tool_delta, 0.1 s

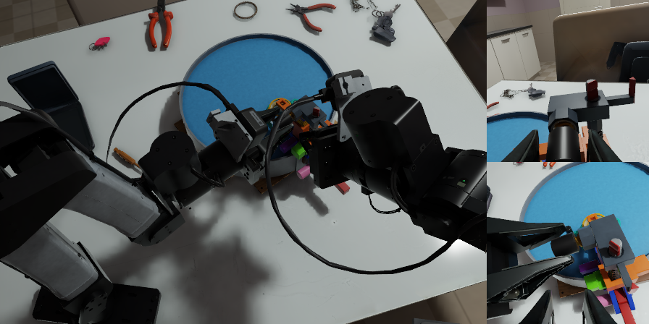R 60 532 318, -47 58 67, 88 26 40, 22. L 14 566 368, 81 0 59, 58 15 -80, 32. Camera 737, -6 88 47, 100 7 0

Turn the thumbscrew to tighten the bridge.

R500500500500500500499 L494501501499499433501
